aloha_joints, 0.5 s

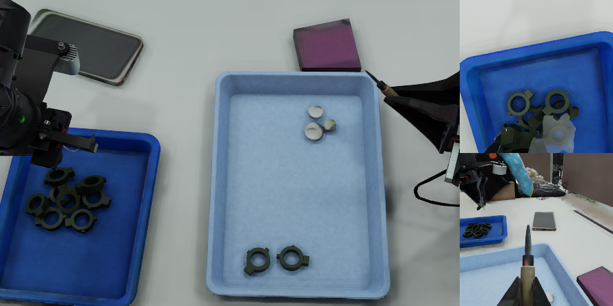R joints -5 125 61 64 -76 0, 459 -177 122, 33 94 -1, 94 -33 -3, 10. L joints -10 110 92 -56 4 6, 419 209 92, 20 -10 -97, -28 -96 4, 26. Camera 12 -18 860, 46 3 -89, 0 -100 -3
[-0.177, 1.915, 1.603, -0.971, 0.064, 0.110, 0.28, -0.084, 2.174, 1.073, 1.110, -1.334, -0.007, 0.11]

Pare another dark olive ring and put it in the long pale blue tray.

[-0.199, 1.902, 1.710, -1.089, 0.137, 0.492, 0.00, -0.025, 2.181, 1.078, 1.104, -1.321, -0.016, 0.00]
